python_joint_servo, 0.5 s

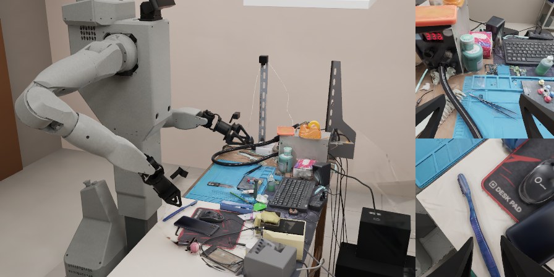R joints 5 -85 48 122 -50 -18 0, 324 -289 63, 36 42 -83, 76 -65 -1, 33. L joints -32 3 3 -125 5 27 1, 439 250 146, 92 0 -39, 1 -100 2, 89. Camera 975 -1712 894, -33 88 -34, 94 35 0
right.servo_j([0.083, -1.475, 0.833, 2.133, -0.875, -0.322, 0.008])
right.gripper.move(0.033)
left.servo_j([-0.551, 0.049, 0.060, -2.188, 0.079, 0.471, 0.015])
left.gripper.move(0.089)

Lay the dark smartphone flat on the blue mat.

right.servo_j([0.125, -1.474, 0.818, 2.206, -1.221, -0.295, -0.373])
right.gripper.move(0.034)
left.servo_j([-0.553, 0.048, 0.058, -2.185, 0.078, 0.466, 0.014])
